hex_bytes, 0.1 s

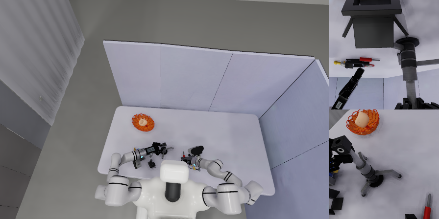R 146 1354 396, -49 79 37, 85 34 40, 0. L 16 1281 458, 88 27 39, -40 -1 91, 16. Camera 1399, 2 86 50, 100 -2 0

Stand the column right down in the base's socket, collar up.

800800800800800800FFF80D7FD805800800800FFF
